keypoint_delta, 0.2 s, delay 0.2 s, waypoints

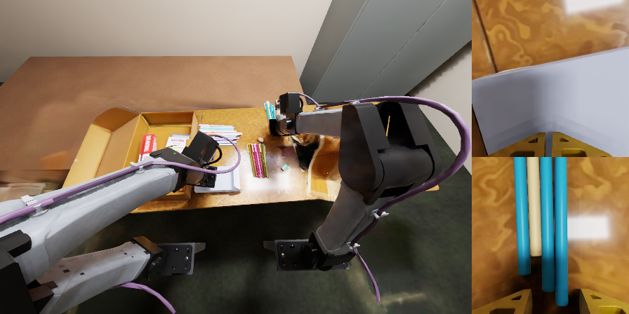R 185 549 426, 0 83 56, 100 0 1, 25. L -102 524 190, 5 96 27, 99 -1 -15, 0. Camera 565, 1 89 46, 100 -1 0

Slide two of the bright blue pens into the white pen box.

R501505502494500501503500501 L498510496495502493495501493
